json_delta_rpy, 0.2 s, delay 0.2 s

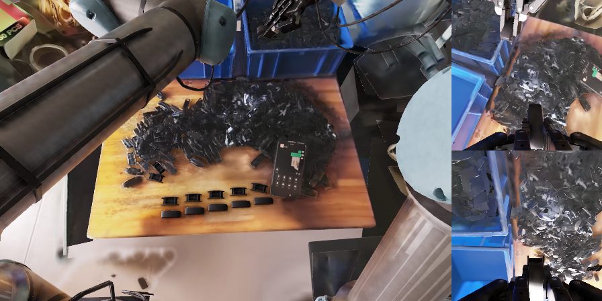R 665 -70 252, -1 53 -85, -100 -1 0, 19. L 569 76 268, 12 -32 -94, -94 -35 0, 19. Camera 69 66 753, 46 -3 -89, -3 -100 2

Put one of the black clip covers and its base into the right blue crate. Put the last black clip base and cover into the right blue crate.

{"right": {"position": {"x": 30.5, "y": -35.4, "z": -28.2}, "grip": 0.00}, "left": {"grip": 0.00}}
